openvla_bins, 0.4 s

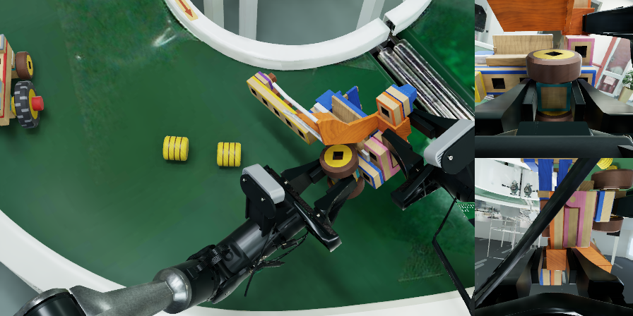R 212 -41 826, -55 -55 63, -78 61 -15, 30. L 146 17 886, 78 -61 12, 54 57 -62, 31. Camera 1019, 0 -43 -90

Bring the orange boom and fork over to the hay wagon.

122 130 128 125 126 121 0 127 127 128 128 128 128 1
